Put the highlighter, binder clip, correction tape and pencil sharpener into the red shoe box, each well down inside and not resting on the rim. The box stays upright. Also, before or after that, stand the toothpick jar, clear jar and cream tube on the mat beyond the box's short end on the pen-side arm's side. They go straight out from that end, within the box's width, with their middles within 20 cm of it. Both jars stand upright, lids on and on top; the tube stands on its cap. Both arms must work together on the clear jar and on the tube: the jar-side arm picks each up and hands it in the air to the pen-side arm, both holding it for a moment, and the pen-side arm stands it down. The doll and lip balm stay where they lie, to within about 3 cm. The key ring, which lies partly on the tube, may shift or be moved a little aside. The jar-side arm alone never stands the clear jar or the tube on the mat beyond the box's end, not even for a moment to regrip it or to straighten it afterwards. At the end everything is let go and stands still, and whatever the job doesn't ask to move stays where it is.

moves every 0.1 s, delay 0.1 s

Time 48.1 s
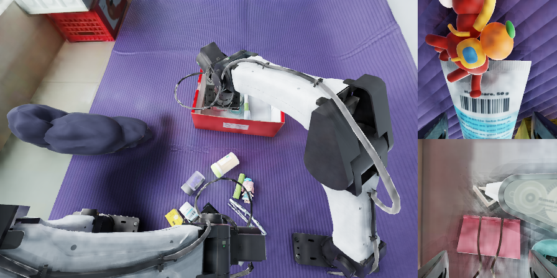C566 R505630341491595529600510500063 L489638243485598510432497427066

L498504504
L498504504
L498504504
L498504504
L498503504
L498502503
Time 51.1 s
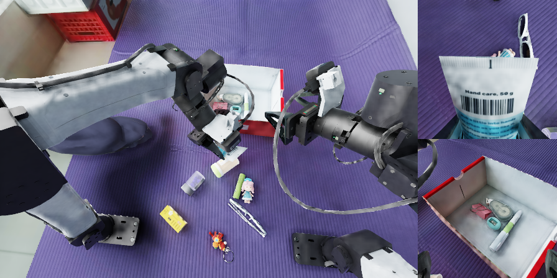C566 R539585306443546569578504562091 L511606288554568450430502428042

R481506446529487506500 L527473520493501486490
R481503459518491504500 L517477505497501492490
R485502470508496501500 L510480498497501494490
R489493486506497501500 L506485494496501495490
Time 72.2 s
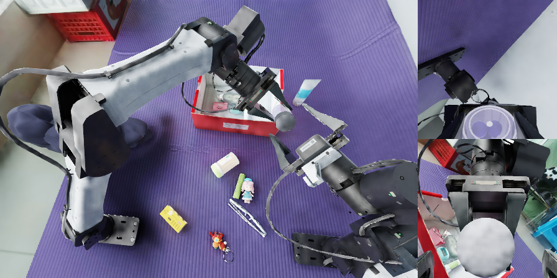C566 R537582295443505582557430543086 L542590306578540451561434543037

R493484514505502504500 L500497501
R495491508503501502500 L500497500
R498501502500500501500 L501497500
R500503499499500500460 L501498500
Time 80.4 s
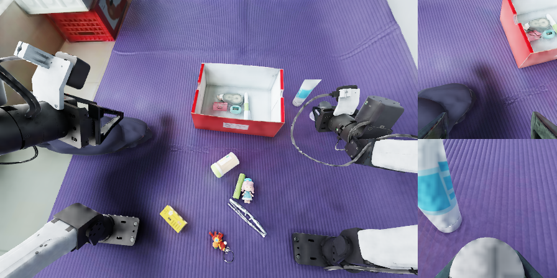C566 R588627334491555583599499511037 L448574302531571563592495461065

R497503499 L494506503501499504500
R497503499 L495506502501499504500
R497503499 L495506502501499504500
R497503499 L495506502501499504500
R498503499 L495506502501499504500
R498503499 L494506503501499504500
R498503499 L494506503501499504500
R498503499 L495504502501499503500
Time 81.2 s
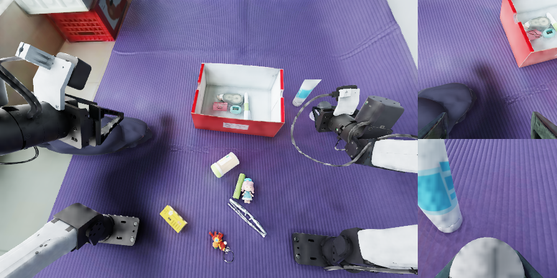C566 R587627334491555583599499512037 L448575302531571563592495461065

R498503499 L495503503501498503500
R498503499 L495503503501498502500
R498503499 L495503502501498502500
R498503499 L496503502
R499503499 L495503503501498502500
R499503499 L495503503501498502500
R499503499499500500532 L496503503501498502500
R499503499499500500532 L495503503501498503500
R500503499499500500528 L495503503501498502500
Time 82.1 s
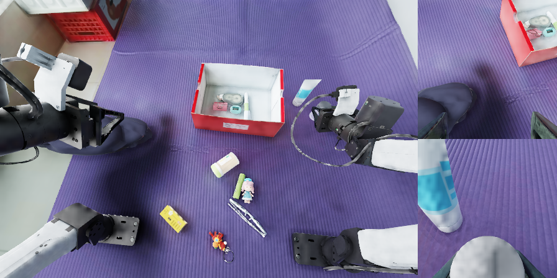C566 R587628334490556582599499512053 L448575302531571563592495460065

R501498500 L496503502501498502500
R501495500 L496503502
R501495501 L495503502501498502500
R501495501 L496503503
R498496486496499500500 L496503502
R496498472492497501500 L496503503501499502500
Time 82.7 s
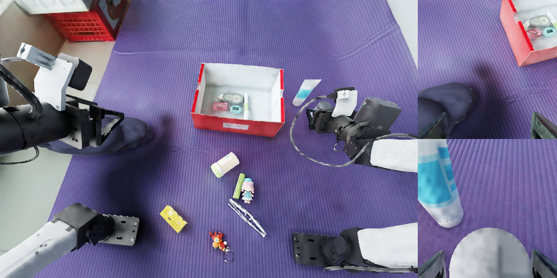C566 R587630333489557581599500513067 L448575302531571563592495460065

R494486454490494498500 L496503502
R494472445491491494500 L495503503501498502500
R489465445490484485500 L495503503501498503500
R483469448488477478500 L495503503501498503500
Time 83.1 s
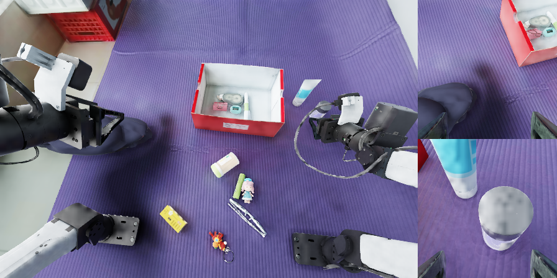C566 R585623322487563577598498519067 L448575302531571563592495460065

R474481453485473474500 L495503503501498502500
R469483460484472472500 L496503502
R464485467485472471500 L496503502
R465485470486474470500 L495503503501498502500
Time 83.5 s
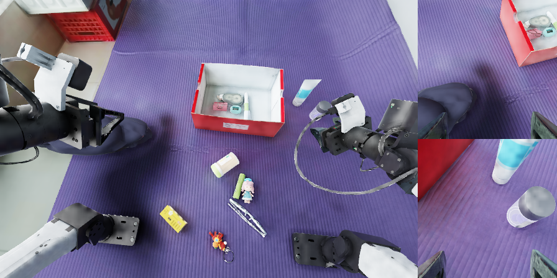C566 R576614311482573566587480545067 L448575302531571563592495460065

R466488472487475469500 L495503503501498502500
R467489473488475469500 L495503503501498502500
R468489475489475469500 L495503503501498503500
R469491476490476469500 L495503503501498503500
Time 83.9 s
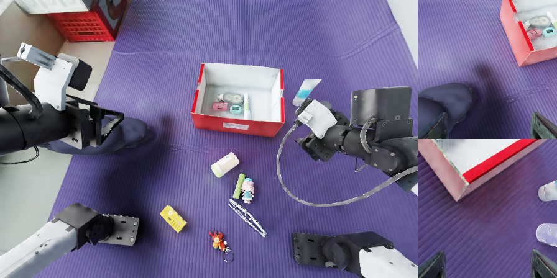C566 R559611304484585551559467573067 L448575302531571563592495460065

R468495476489476469500 L496502502
R468495476490476469500 L496502502
R469496477490475469500 L496502502
R470496478491475469500 L496502502
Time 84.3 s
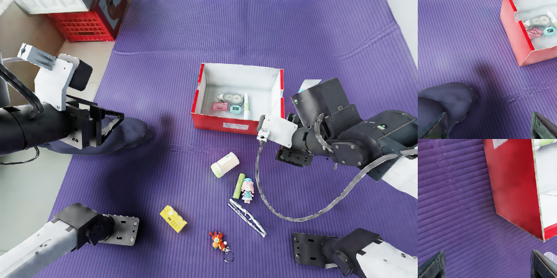C566 R542611297493593536523466591067 L448575302530572563592496461065

R470497478490474469500 L496502502
R470497478490474469500 L496502502
R471497478490473469500 L497502502
R473497477490472468500 L498501502
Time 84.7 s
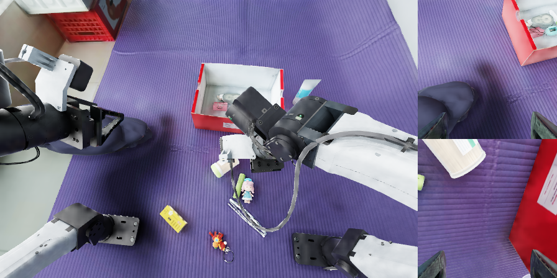C566 R525613291509596526485476596067 L447576302529572563592497461065

R473497477489472468500 L499500502
R473497478489472468500
R470499480491476472500
R468500481493479476500
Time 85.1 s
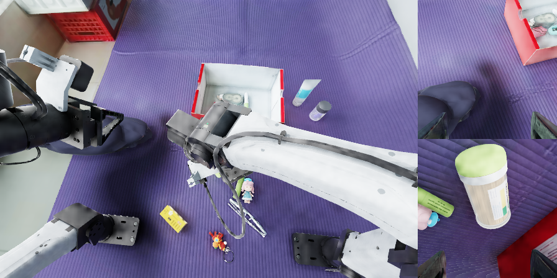C566 R508616285526594520453494588067 L447576303528572563592497462065

R476501487497487484500
R484501492500493491500
R500495497502497493500
R506491499502498495500
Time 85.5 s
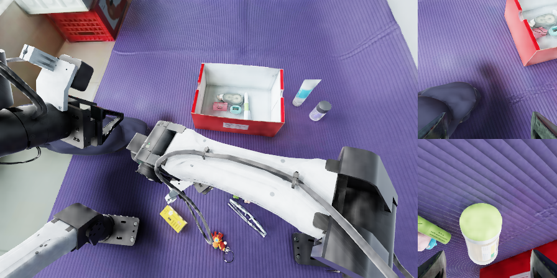C566 R495621281533592520441504581067 L447576303528572564592498462065

R510489501502499495500
R511489500502499495500
R510489500502499495500
R510489500502499495500
R511489500502499495500
R511489500502499495500
R513494506503498497500
R516499511505497499500
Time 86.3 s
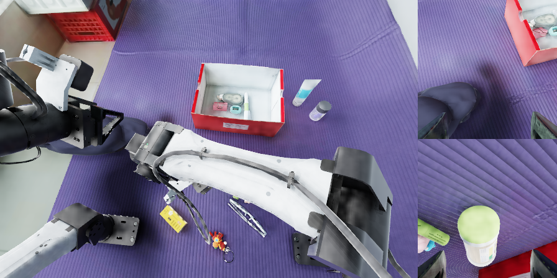C566 R495621281533592520441504580067 L447576303528572564592498462065

R521508513505497499500
R521509514505498500500
R516510515505499501500
R512514514505499501500
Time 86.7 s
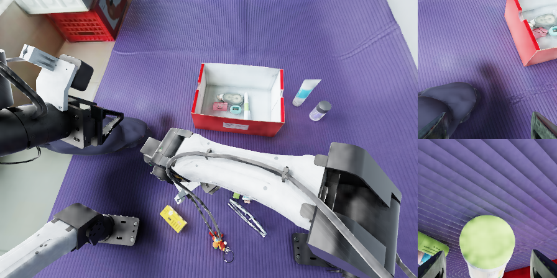C566 R500629282535592520440506580067 L447576303528572564592498462065

R510510510504499499500
R510506509504499498500
R511502507503499497500
R515503504502499495500
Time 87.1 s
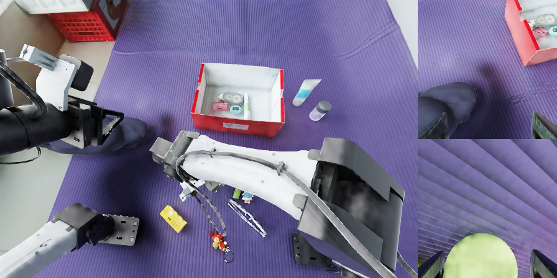C566 R501635284532592521440503580067 L447576303528572564592498462065

R515500503501499494500
R514497503502499494500
R512495503502499494500
R512495503502499494500
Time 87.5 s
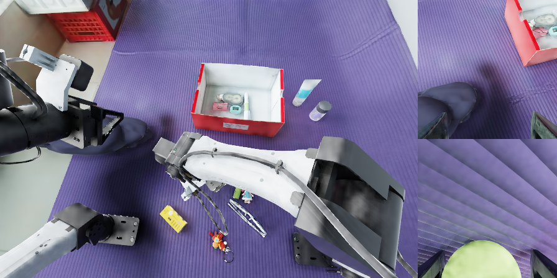C566 R501636284532592521440503580067 L447576303528572564592498462065

R513495502501499494500
R513495502501499494500
R513495502501499494500
R513495502501500494500
R513495502501500494460
R512496501501500495460
R511496500501499495460
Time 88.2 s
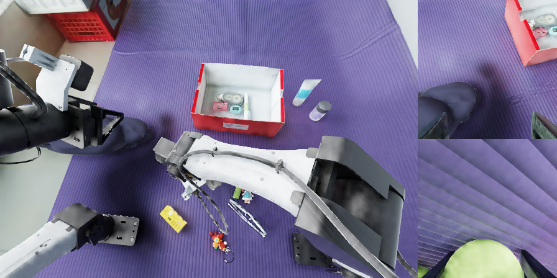C566 R502636285533592522440503580047 L447576303528572564592498462065

R510496501501499496460
R509496501501499496460
R509496502501500496460
R512485503502501497490
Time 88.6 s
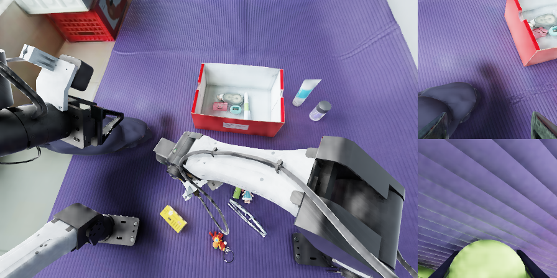C566 R502636284534592521440504580043 L447576303528572564592498462065

R516473505503503498490
R521459511508511509490
R525445517513519519490
R529438518518525527490
R527439519520529532490
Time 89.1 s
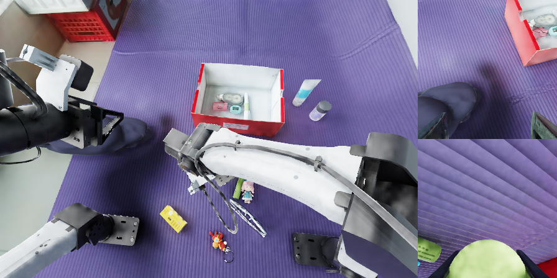C566 R509628287528593523448494585043 L447576303528572564592498462065

R529449516519529532490
R530455515517530532490
R530456515517529532490
R529455515518529533490
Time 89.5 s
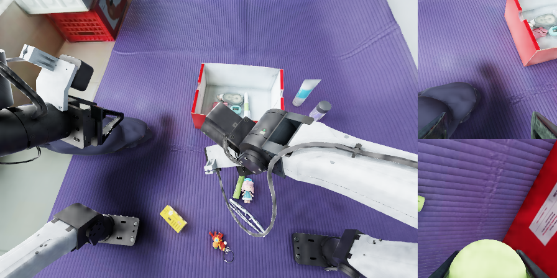C566 R521613292509593534480468593043 L447576303528572564592498462065

R530455516518529534490
R530455518518529535490
R530456522519529536490
R529457525520528536490
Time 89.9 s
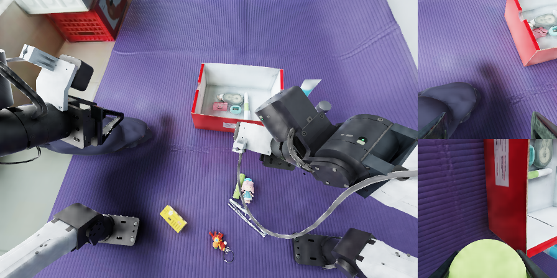C566 R534602296494587549519453586043 L447576303528572564592498462065

R530458529521527537490
R530459534523527538490
R532463540525528538490
R532467544527528538490
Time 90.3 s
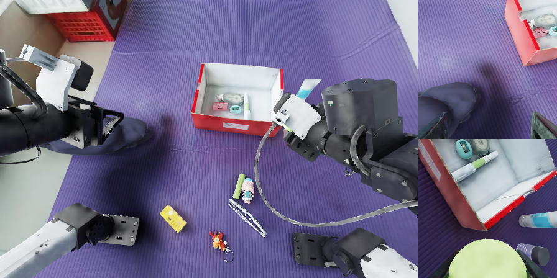C566 R548595304488575565558452566043 L447576303528572564592498462065

R531473547529529538490
R531476548531530539490
R530480546533530539490
R530482545534531539490
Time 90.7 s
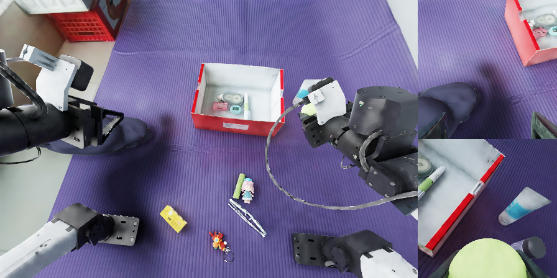C566 R561599314492559580588466534043 L447576303528572564592498462065

R525488538533529536490
R522491533533527534490
R516502523527520524490
R512511516521514516490
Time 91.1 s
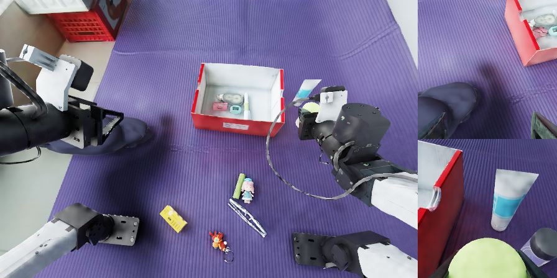C566 R567612322500547588599489505043 L447576303528572564592498462065

R507505511516508509490
R504498510513505505490
R503486511514504503490
R504490508511504502490
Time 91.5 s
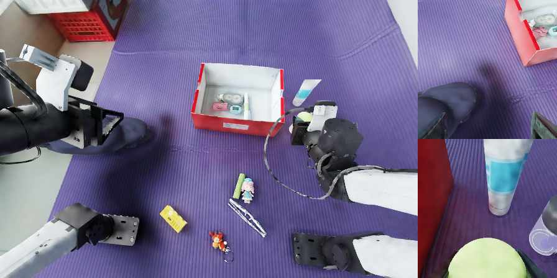C566 R569623323503545589600496499043 L447576303528572564592498462066

R504497504507503502490
R504504501503503501490
R504504500502503501490
R500500500500500500490
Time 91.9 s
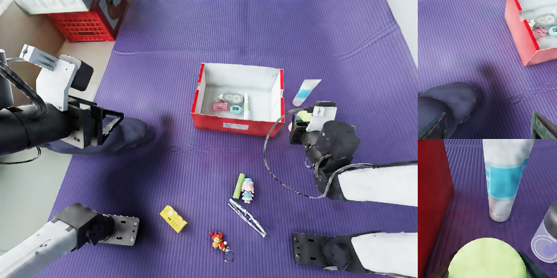C566 R569624324503541591600496498043 L447576303528572564592498462066

R500500500
R499500498
hold
R500500498499500500532
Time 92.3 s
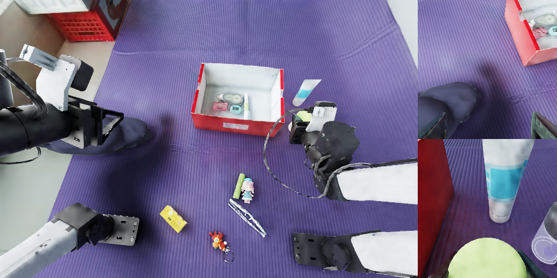C566 R569624324503540592600497498043 L447576303528572564592498462066

R500500498499500500532
R500499498499500500529
R500494500
R500492502
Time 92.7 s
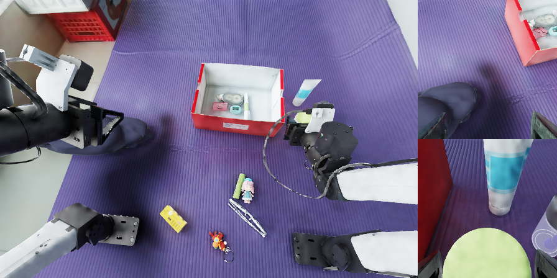C566 R569626323503543590600496499074 L447576303528572564592498462066

R500490502504501500500
R500489503504501500500
R502493489499502499500
R504498476494502499500
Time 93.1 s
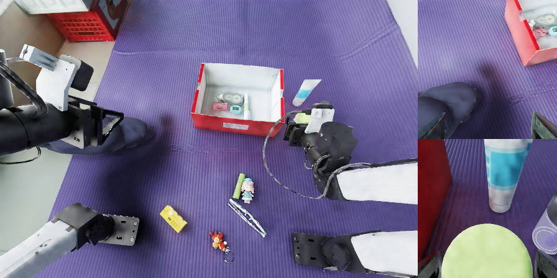C566 R569627322503545589600496499074 L447576303528572564592498462066

R504489464492503498500
R503481460493503498500
R502470464495503498500
R504468466495503498500
